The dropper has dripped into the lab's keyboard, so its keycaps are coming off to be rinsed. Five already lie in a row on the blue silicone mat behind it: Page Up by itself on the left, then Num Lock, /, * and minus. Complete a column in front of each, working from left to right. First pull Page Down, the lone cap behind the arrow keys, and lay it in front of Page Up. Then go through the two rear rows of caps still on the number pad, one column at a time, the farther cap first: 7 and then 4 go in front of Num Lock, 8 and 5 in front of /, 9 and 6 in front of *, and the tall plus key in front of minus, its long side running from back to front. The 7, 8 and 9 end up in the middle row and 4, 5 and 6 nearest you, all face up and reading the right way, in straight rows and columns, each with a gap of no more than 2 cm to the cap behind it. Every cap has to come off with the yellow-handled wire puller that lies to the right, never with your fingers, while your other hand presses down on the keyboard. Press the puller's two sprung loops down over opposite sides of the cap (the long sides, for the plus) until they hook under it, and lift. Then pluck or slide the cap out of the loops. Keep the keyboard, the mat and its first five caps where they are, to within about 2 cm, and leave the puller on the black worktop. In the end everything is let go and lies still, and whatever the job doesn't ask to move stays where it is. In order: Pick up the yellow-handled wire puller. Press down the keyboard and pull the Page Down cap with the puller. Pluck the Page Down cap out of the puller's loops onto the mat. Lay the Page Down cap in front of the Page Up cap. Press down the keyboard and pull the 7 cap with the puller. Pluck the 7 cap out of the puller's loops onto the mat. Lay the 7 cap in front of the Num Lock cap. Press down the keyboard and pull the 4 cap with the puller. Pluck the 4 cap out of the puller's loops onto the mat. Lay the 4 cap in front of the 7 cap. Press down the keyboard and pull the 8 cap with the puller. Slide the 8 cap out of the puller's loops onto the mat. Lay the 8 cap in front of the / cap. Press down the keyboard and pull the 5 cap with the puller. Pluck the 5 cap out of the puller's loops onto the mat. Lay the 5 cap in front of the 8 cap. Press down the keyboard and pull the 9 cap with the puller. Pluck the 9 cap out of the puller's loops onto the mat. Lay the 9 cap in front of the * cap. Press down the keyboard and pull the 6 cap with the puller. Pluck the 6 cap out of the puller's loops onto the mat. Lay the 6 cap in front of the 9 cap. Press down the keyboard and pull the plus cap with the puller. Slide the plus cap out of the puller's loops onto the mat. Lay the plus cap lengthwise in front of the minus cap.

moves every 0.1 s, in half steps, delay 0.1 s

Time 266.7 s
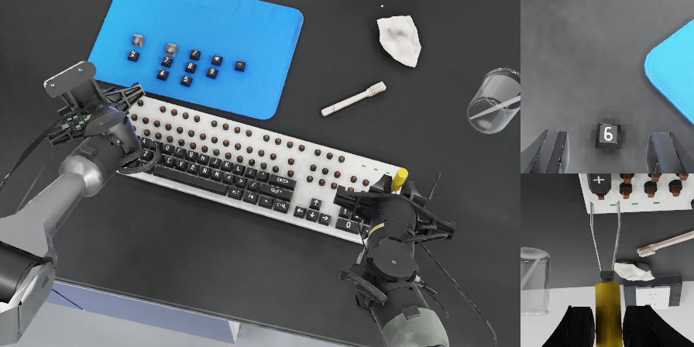C568 R546719338524560576404500530013 L424740381460568561583499555038

R497508500 L486502502499504514500
R496508502 L486502502498504513500
R496508502 L486502502499504512500
R497508500 L486502502499504514500
R497508500 L486502502499502512500
R497508500 L486502502499504512500
R496508502 L486502502499504514500
R496508502 L486502502499504514500
R499508502 L486502502498504513500
R499508502 L486502502498504513500
R499506502 L486502502499504514500
R497506500 L486502502501502513500
R497506500 L486502502499502512500
R499506502 L486502502498504513500
R499506502 L486502502499504514500
R499506502 L481508509499504514500
R497506500 L477512515498504516500
R497506500 L472518525500504517500
R499506502 L466520530500504517500
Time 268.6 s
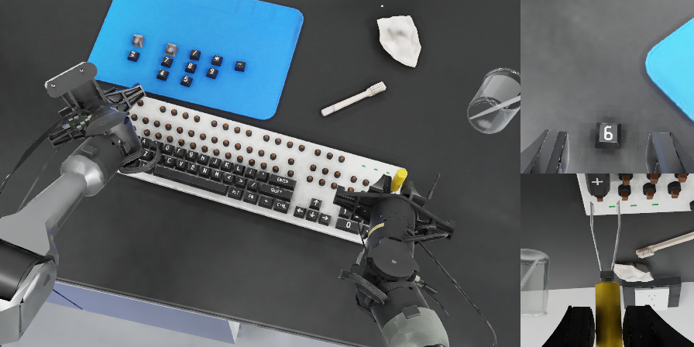C568 R546720338523560576404500529013 L424741381460568561583500555038

R499504502 L470522525500504517500
R499504502 L476524517501504516500
L480526510501504516500
L484528508501504513500
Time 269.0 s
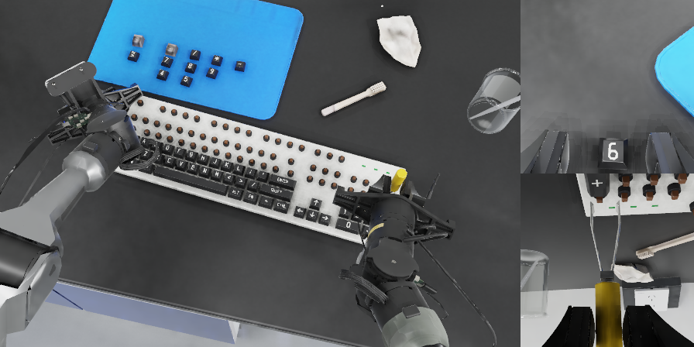C568 R546720338523561576404500529013 L422746383458568560583503555038

L484526505501504513500
L483528503499504512500
L484528501498504513500
L484526498496504512500
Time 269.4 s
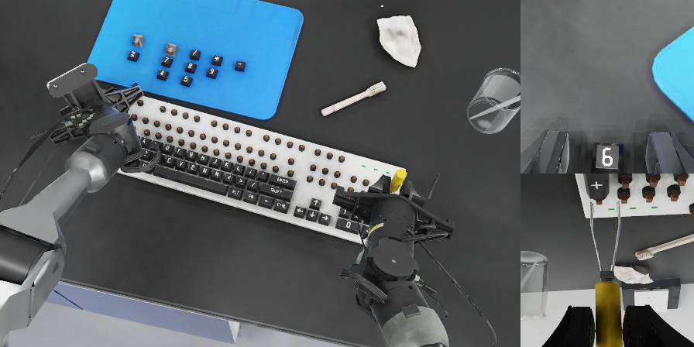C568 R546720338523561576404500529013 L422747385458566562583501556038

L482526497495504514462
L484526495495506514462
L479526495494504515477
L480524493494504515486
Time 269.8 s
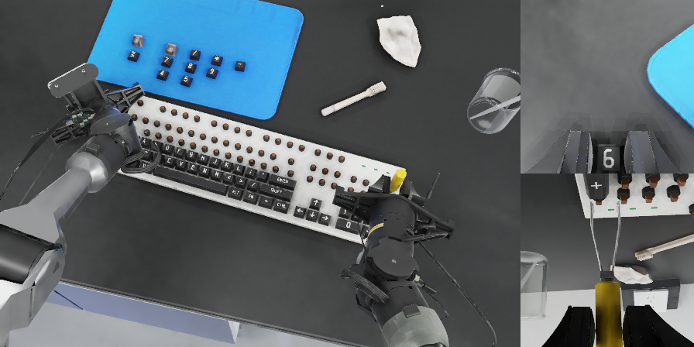C568 R545720339523561576404500529013 L422747385458566563583500555015

L480524493492504514486
L480526493492502514486
R502510497 L480512493492504514490
R504520495 L480496493493504513490
R502520494 L491478496493508513490
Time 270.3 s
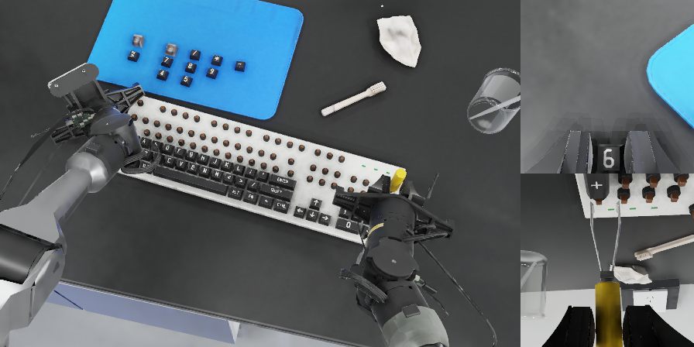C568 R546721339523561576404500528013 L422747385459566563584501555015

R501514496 L500460500495510511490
R502506497 L527454507496522509490
R502504497 L552450517499532509490
R502504497 L552460517501530508490
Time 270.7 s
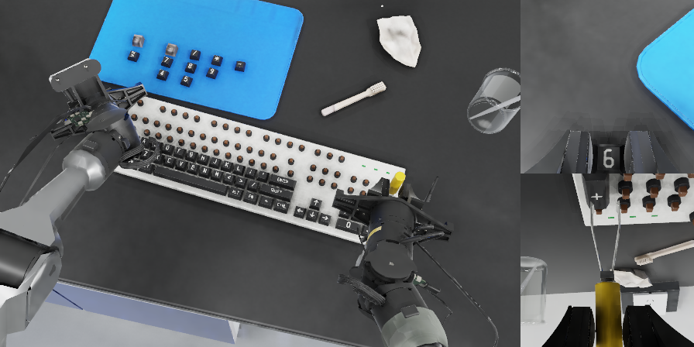C568 R545722338522561576404499528013 L425744385462568562587503550015

R502504497 L563462518501534506490
R502504497 L569462520501538506490
R502504497 L562464520501536506490
R502504497 L571460522504538505490
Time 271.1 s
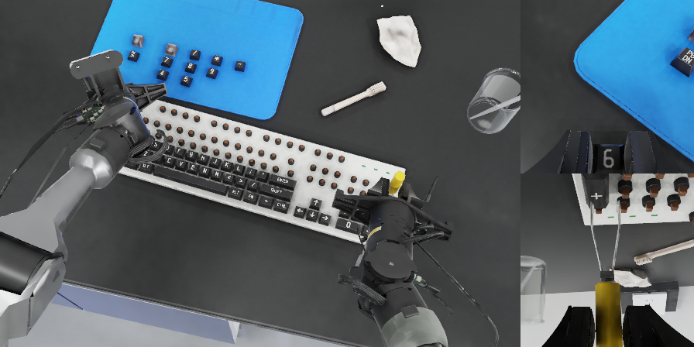C568 R545722338522561576404500528013 L435740387473570566594503535015

R502504497 L575460522505540504490
R502504497 L566464521506536502490
R502504497 L572472517508540503490
R502504497 L578480515508544503490
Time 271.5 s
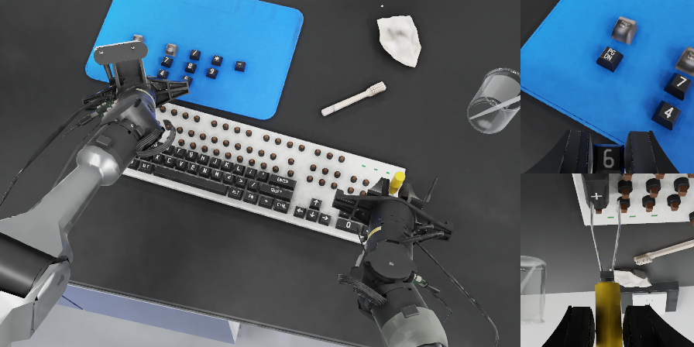C568 R545722338522561576404500528013 L446737389485571569598502518015

R502504497 L588486514510550503490
R502504497 L588488514513550502490
R502502497 L568492512512538501490
L558492512512534501490
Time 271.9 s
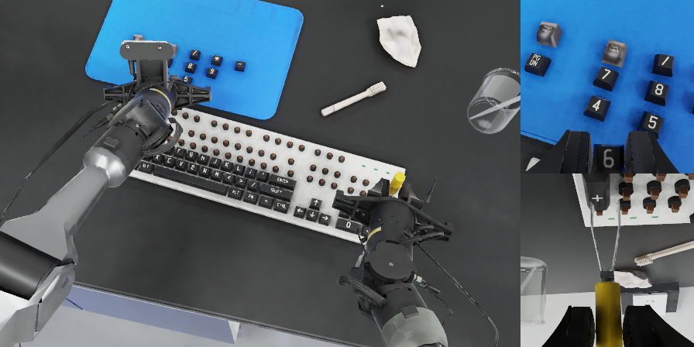C568 R546723338522561576404500528013 L458736390501570571600502497015

L553490511512530501490
L552486513512530501490
L549484514513526499490
L541482512511522498490
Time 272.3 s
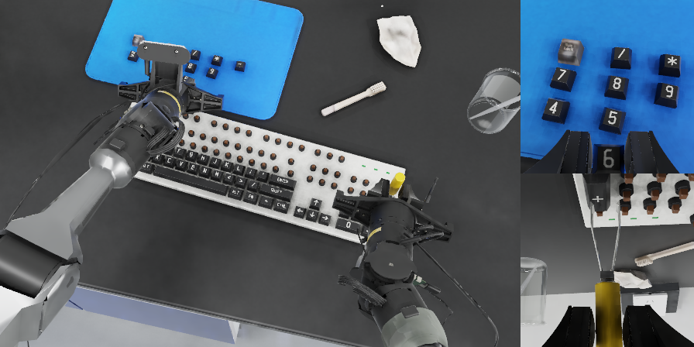C568 R546723338522561576404500528013 L464738390509570571599502485015

L535480513512520497490
L535480513512518497490
L534478515514518498490
L535478516514518498490
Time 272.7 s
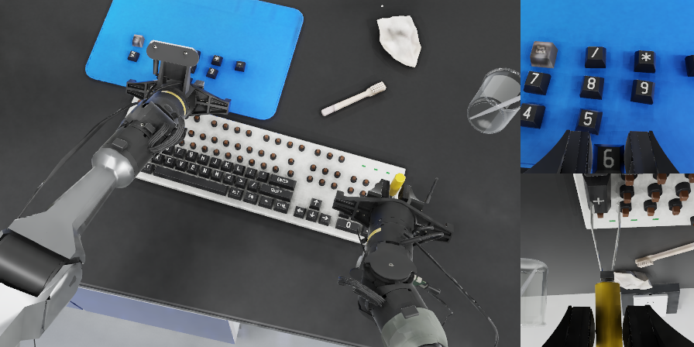C568 R546723338522561576404500528013 L467738389514571569598502478015

L537476514515518496490
L531476515515514496490
L524476515514512495490
L519476514514508495490
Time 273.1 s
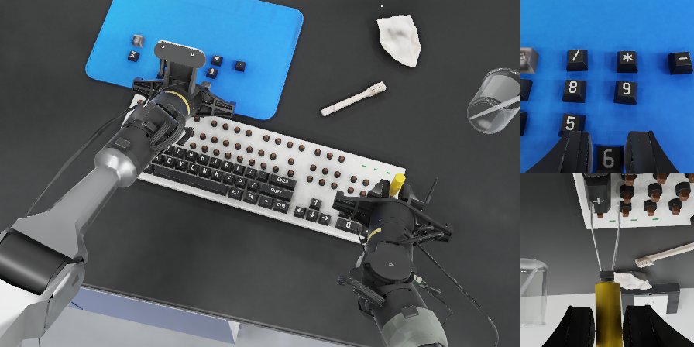C568 R546723338522561576404500528013 L470739389517570569596503473015

L518474516514508495490
L515472516515506496490
L515474516515506496490
L515474516514506495490
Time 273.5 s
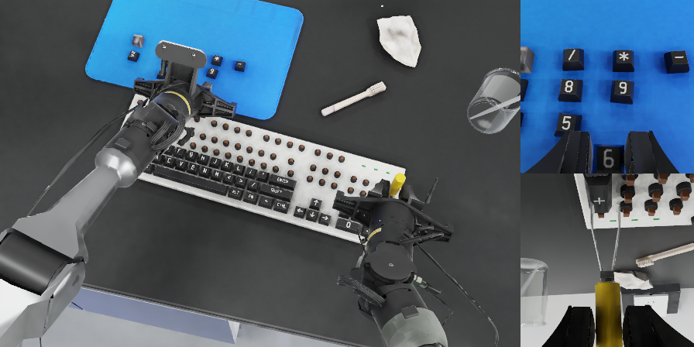C568 R546723338522561576404500528013 L470739389518570569596502473015

L515474516514508495490
L515474516514508498490
L515474516515508496490
L515474516514506495490
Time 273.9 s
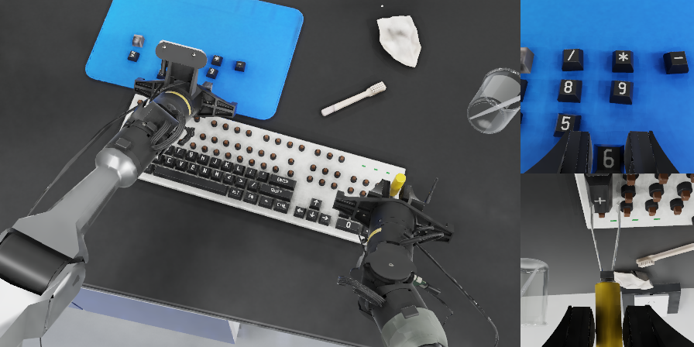C568 R546723338523561576404500529013 L470739389518570569596502473015

L514474515514508498490
L514474515514508498490
L514474515514506498490
L514474515512506497490
L514474515512506497490
L514476515514506498490
L512478514512506497490
L512478514512506497490
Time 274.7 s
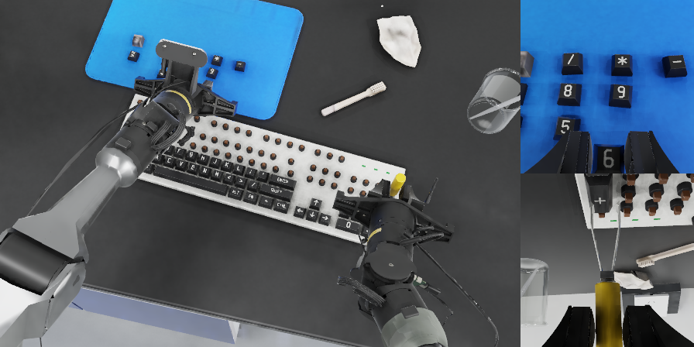C568 R546723338523561576404500529013 L471738390518570569596502473015

L512478514512508497490
L512478514512506497490
L512478514512506497490
L512478514512506497490
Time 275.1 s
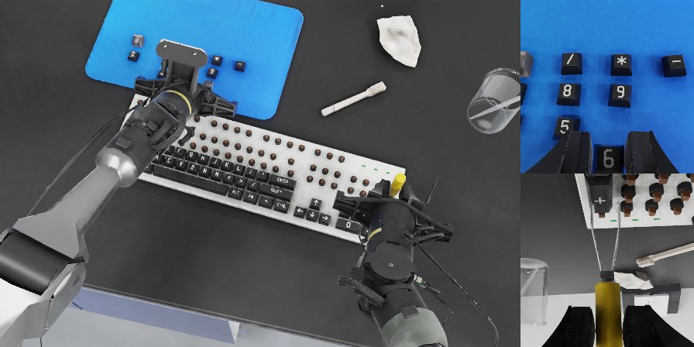C568 R546723338523561576404500529013 L471738390518570569596502472015

L512478514512506497490
L512478514512506497490
L512478514512506497490
L520484524515508496490
L527490534518508496490
L530496537518508496490
L530500537515508496490
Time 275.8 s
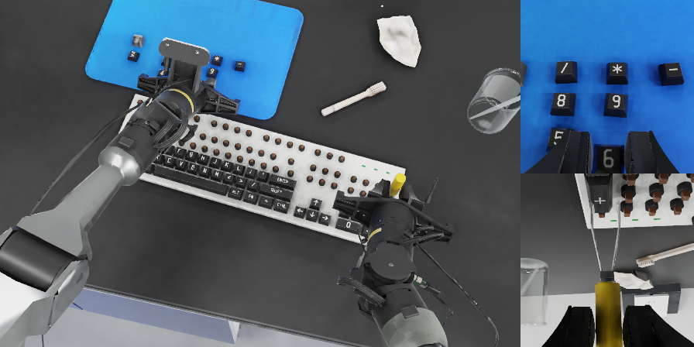C568 R546723338523561576404500529013 L472739392519568570596502471015

L526500526512506497490
L519500518512506497490
L515502511511506495490
L515502511511506495490
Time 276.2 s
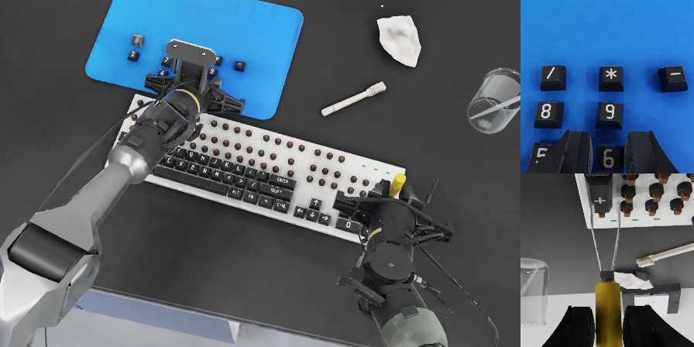C568 R546723338523561576404500529013 L474744394520567571596503471015

L513506507510506497490
L511508505508506499490
L511502505508506499490
L509496504507506497490
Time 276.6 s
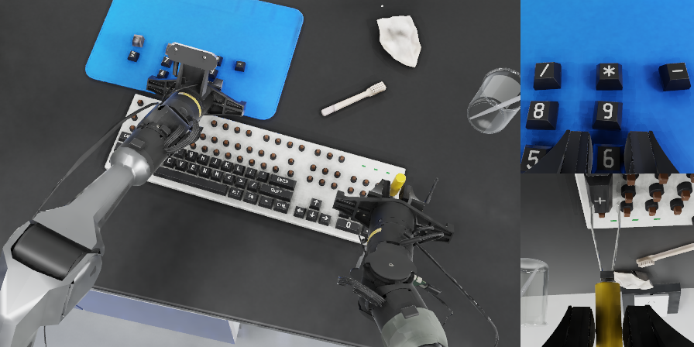C568 R546723338523561576404500529013 L474746395521566572596502471015

L510496503507506497514
L509496501506504499509
L509496501506504499506
L509496501506504499500
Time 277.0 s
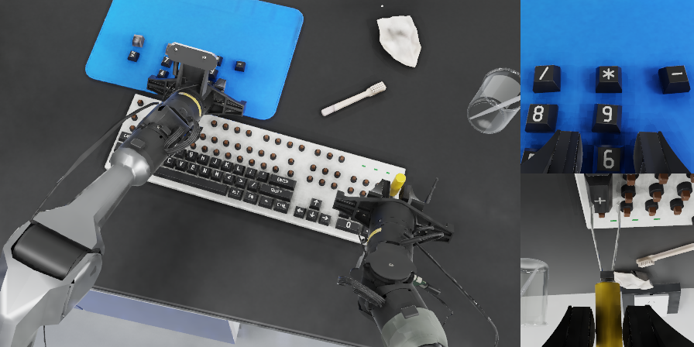C568 R546723338523561576404500529013 L474746395521565573596502471025

L509496501506506499500
L508496503506506499500
L508496503506506499500
L508470503506504499500
L506442505506504499500
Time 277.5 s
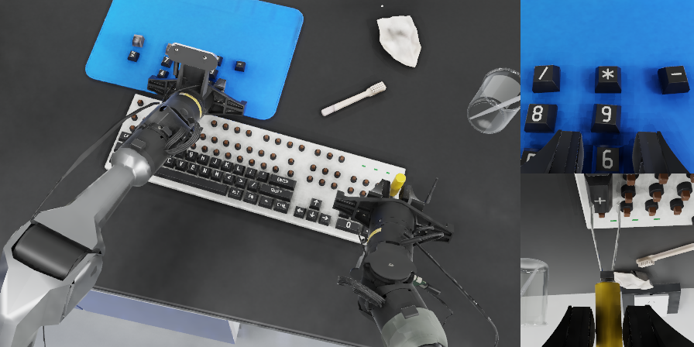C568 R546723338523561576404500529013 L475746395521565573596502471024

L503418492506504499500
L498396482507504497500
L502404484511504495500
L516434477510516497500
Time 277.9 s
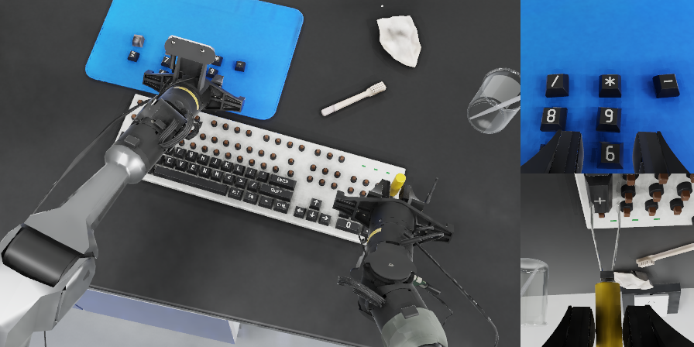C568 R546723338523561576404500529013 L474737393520566572595503470024

L531464468507526497500
L544476456504538501500
L551472450506542499500
L553468447507546497500
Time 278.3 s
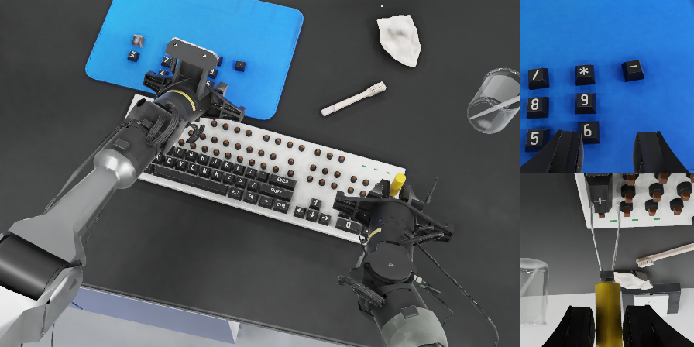C568 R546723338523561576404500529013 L477735386529569566591502458024

L554468445507546497500
L553470444504546498500
L551476440501544498500
L551486433500544497486
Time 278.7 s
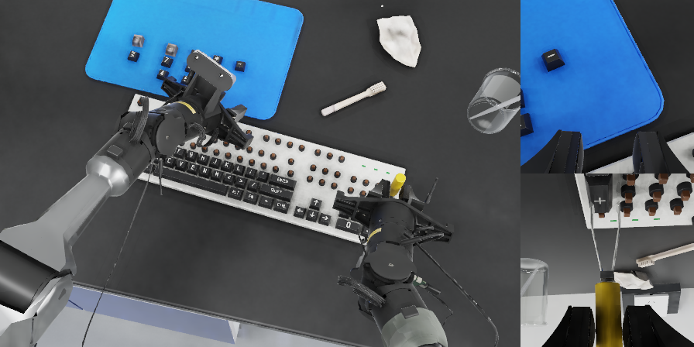C568 R546723338523561576404500529013 L486732376546570555575501434024

L549496429501546496486
L549504425501546491493
L549508422500546490500
L534504446500530490500
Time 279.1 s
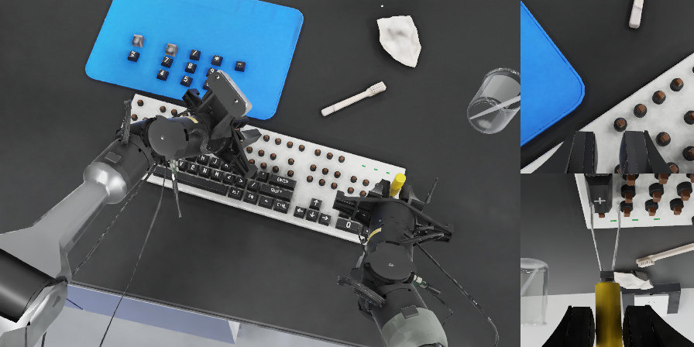C568 R546723338523561576404500529013 L494733365560569539555500417010

R500506500500502497490 L537502443498532489500
R500510500 L541502433497536488500
R500510500 L533502445497530490500
R501518498 L537502435495534489500
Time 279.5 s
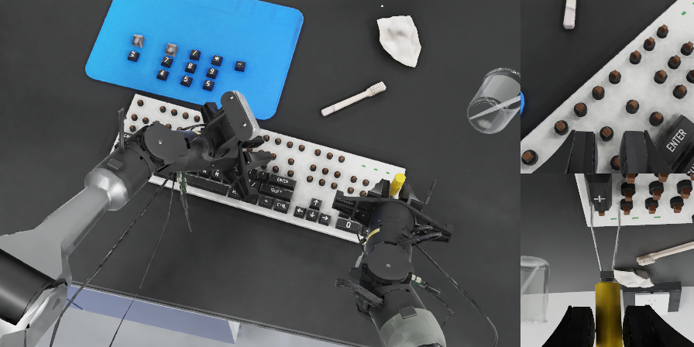C568 R546723338523560576404500529013 L499734356569567528538500408010

R505524496 L541504426495538486500
R508522496 L542514424493538485500
R512516497496500499490 L540524430492534487500
R517510497 L525542449489522492500
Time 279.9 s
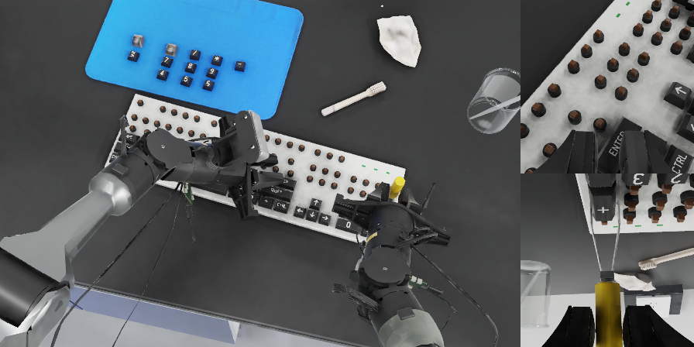C568 R546725337524560576404501529013 L504734348575564516520501402010

R521510498 L513556462486512495500
R522510496 L501566468483506500500
R524508495 L496568468483504503500
R518514496 L495566469482504504500
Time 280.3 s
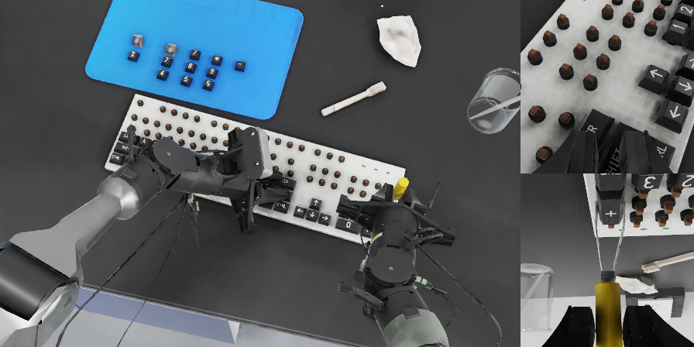C568 R547725337523561576404500529013 L505740344576564510513501401010

R511520495 L492580467480502508500
R508524496 L492578467480502508500
R502530497494504498490 L492576467481502506500
R501536496494504498490 L492576467481502506500
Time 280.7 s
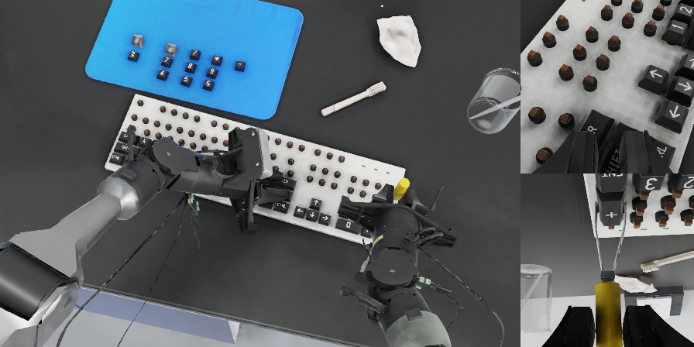C568 R548726337522560577404499528013 L505740344576564510513501401010

R501540496492504497490 L492576467480502508500
R502540494493504500490 L492576467478502506500
R505538494494504498490 L492576467478502506500
R506540492491504499490 L492576467480502508500
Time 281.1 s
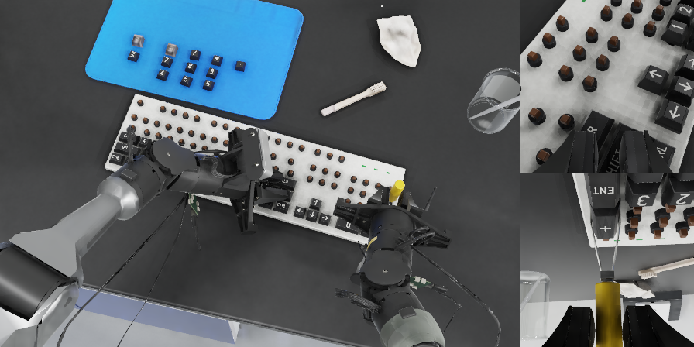C568 R546728337522561576404500528013 L505740344576564510512501401010

R507542490491504499490 L491576469480502508500
R507530493492502497490 L492576467478502506500
R508516496495502496490 L492576467480502508500
R507504500498502496490 L492576467480502508500
R508492503501504496490 L492576467478502506500
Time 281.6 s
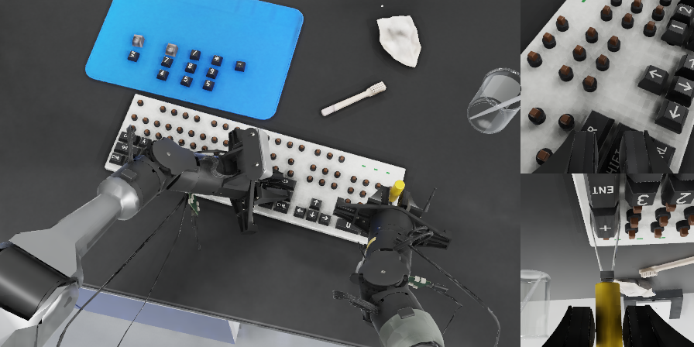C568 R546728337523560577404500529013 L505740344576564510512501401010

R506484505502504497490 L492576467478502506500
R508476506505504496490 L492576467480502508500
R507470507507504497490 L492576467480502508500
R507462510510504497490 L492576467480502508500
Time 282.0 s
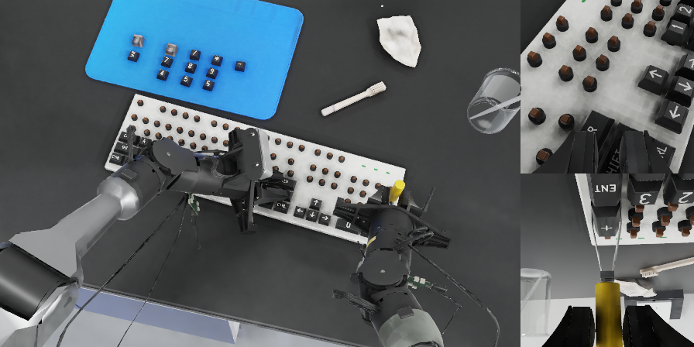C568 R547728337523560576404501529013 L505740344576564510512501401010

R508454513510502497490 L492576467478502506500
R508448513512504497490 L491576469480502508500
R509444514512504497490 L492576467480502508500
R509442514514504498490 L492576467480502508500
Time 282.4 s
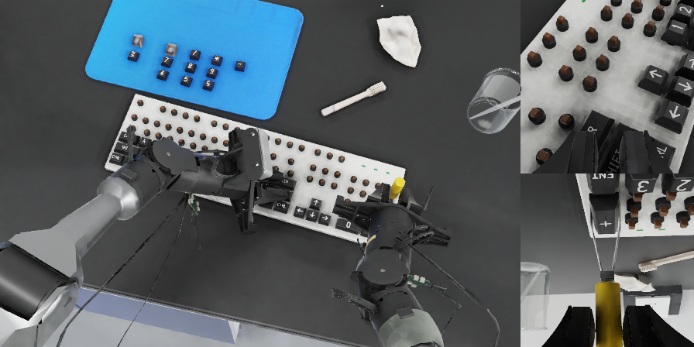C568 R546725338524558578404501529013 L505740344576564510512501401010

R499458509510500500490 L497548473482500502500
R488474506505498504490 L505518479485500497500
R479478505504494505490 L507492483487500493500
R471480506504492508490 L511466488489500492500
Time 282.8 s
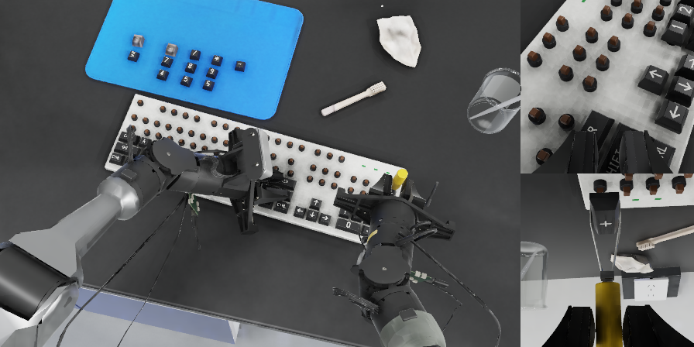C568 R546720339524555580404499529013 L505740344576564510513501401010

R474482506504492508490 L512462487489500492500
R471482506504490508490 L528454485495510484540
R466482505505490511490 L543454482499522477540
R461480506505490511490 L558460481501532471534
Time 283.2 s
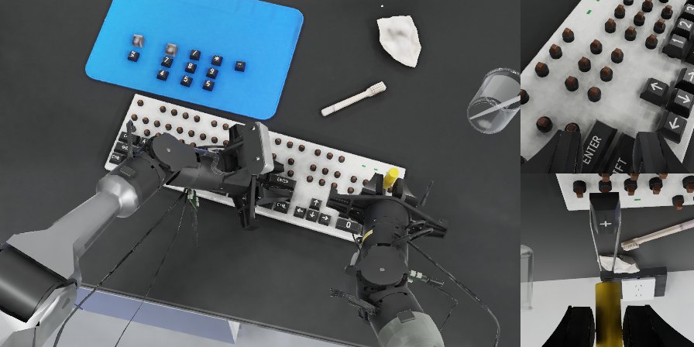C568 R542720339519556581403497525013 L507736345577563510512501401034

R461480506505490511490 L564472480502536470514
R471482506506492509490 L550484479496528475500
R471482506505492511490 L545486478496526478500
R471482506505492511490 L543480482496524478500
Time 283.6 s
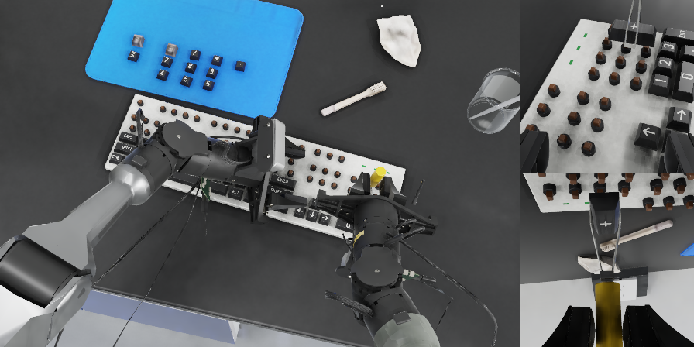C568 R538719340513556582402493520013 L514733345583555501497507400058

R472482505504492508490 L540478482496520478500
R472482505504492508490 L530480479491514481500
R472480505504492508490 L520480480489510485500
R471480506504492508490 L514480481488506486500
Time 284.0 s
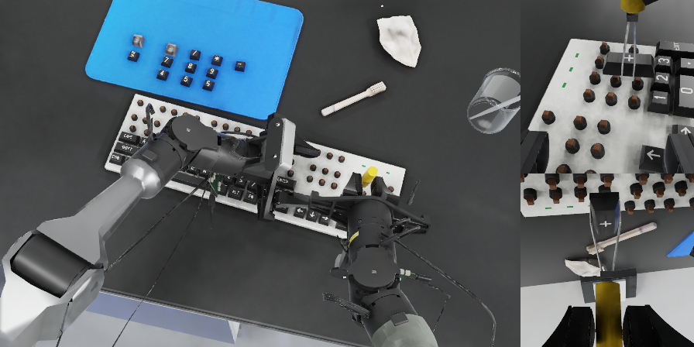C568 R534719339509556582402491517013 L518733345586551496489510401058

R475480507504492508490 L511480481489506487500
R476482505504494508490 L511480481489504487500
R476482505503494510490 L511480481489504487500
R476482505504494508490 L511482481488504489500
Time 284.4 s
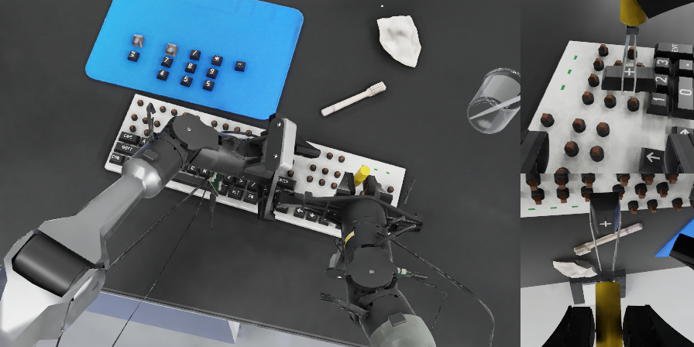C568 R532719340505556583402489514013 L518733345586551495489510401058

R481482506504494508490 L511482481488504489500
R486484505504496508490 L511482481487504488500
R489484505504498505490 L510482483489504487500
R492484504504498505490 L510482483489504487500
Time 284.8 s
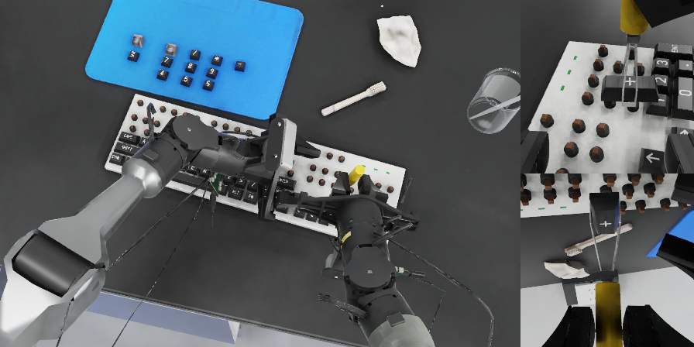C568 R530718340503556583401488512013 L518733345586551495489510401058

R492484504 L510482483489504487500
R494486505 L510482483488504489500
R494486505 L508482481488504489500
R494486505 L510482483487504488500
R495486504 L510482483488504489500
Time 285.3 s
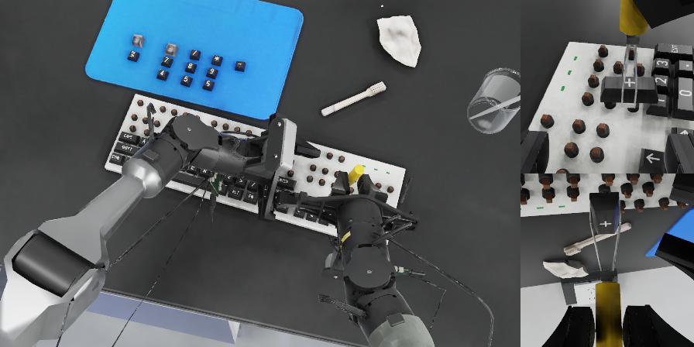C568 R530718340503556583401487512013 L518733345586551495489510401058

R495486504 L510482483488504489500
R495486504 L508482481488504489500
R495486504 L508482481488504489500
R495486504 L510482483488504489500
R495486504 L510482483488504489500
R498488503 L508482481488504489500
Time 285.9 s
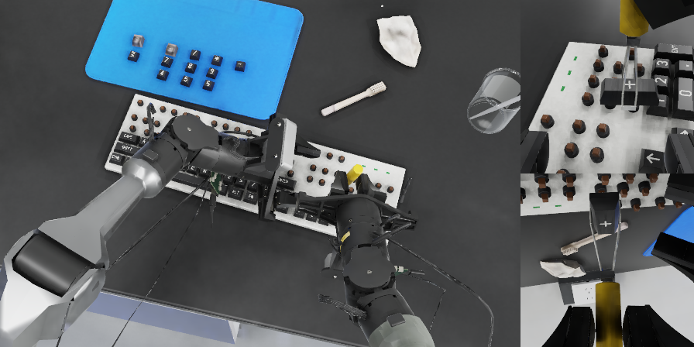C568 R529718340501555583401487511013 L518733345586551495489510401058

R499492502 L508482481488504489500
L510482483488504489500
L510482483488504489500
L508482481488504489500
L508482481488504489500
L510482483488504489500
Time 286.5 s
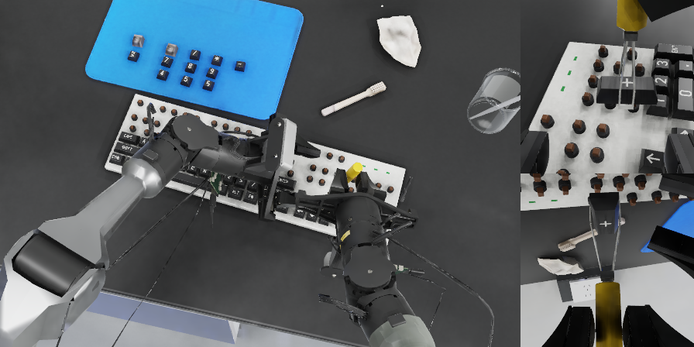C568 R529717340501555584402486511013 L518733345586551495489510401058

L508482481488504489500
L508482481488504489500
L508482481488504489500
L508482481488504489500
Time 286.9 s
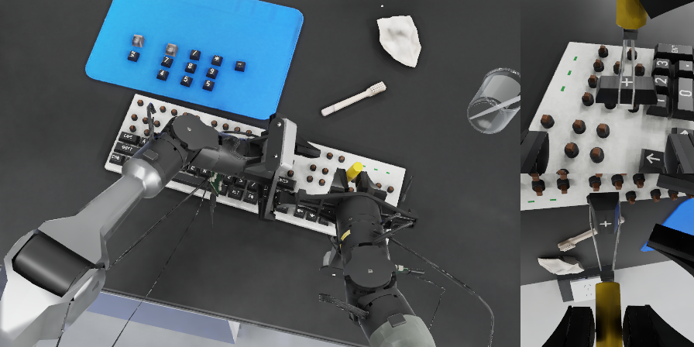C568 R529717340501555584402485511013 L518733345586551495489510401058

L524480470485506484500
L537482463480508480500
L543488464483506483500
L544494473488506486500
